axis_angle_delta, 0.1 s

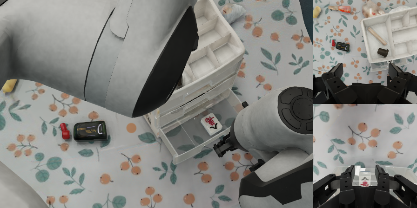R 339 -190 70, 22 5 -97, -29 96 -1, 41. L 420 -27 335, 19 1 -98, 7 -100 0, 85. Camera 118 39 876, 39 -11 -91, -26 -97 0

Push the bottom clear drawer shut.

right position: 1.8 0.5 -0.6; rotation: 0.64 -0.77 -0.02 1.8; gripper: 4.0
left position: 0.0 0.0 0.0; gripper: 8.5
